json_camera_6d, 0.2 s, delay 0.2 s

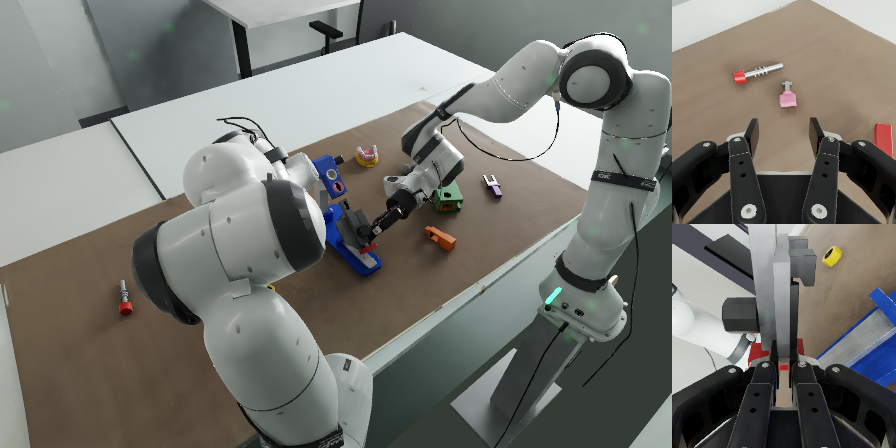R 89 32 1080, -66 63 -42, -35 24 91, 10. L -333 42 1021, -81 50 30, -9 -61 78, 52. Camera 868, 0 -71 -70
{"right": {"position": [0.089, 0.032, 1.080], "rotation": [-0.666, -0.743, -0.066, -0.353, 0.235, 0.905], "gripper": 0.010}, "left": {"position": [-0.333, 0.042, 1.021], "rotation": [-0.579, -0.609, -0.543, -0.089, -0.614, 0.784], "gripper": 0.052}}

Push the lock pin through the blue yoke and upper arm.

{"right": {"position": [0.091, 0.032, 1.079], "rotation": [-0.666, -0.743, -0.067, -0.351, 0.234, 0.907], "gripper": 0.000}, "left": {"position": [-0.373, 0.079, 1.052], "rotation": [-0.442, -0.609, -0.658, -0.136, -0.680, 0.720], "gripper": 0.052}}
